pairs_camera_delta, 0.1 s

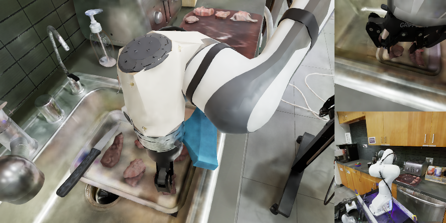R 6 148 510, 10 65 75, 12 -76 64, 71. Camera 422, -7 -63 -78

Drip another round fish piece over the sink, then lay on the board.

position x=-11 y=+12 z=+7 rotation rx=-0.5 ry=-1.5 rz=+0.6 grip=-1
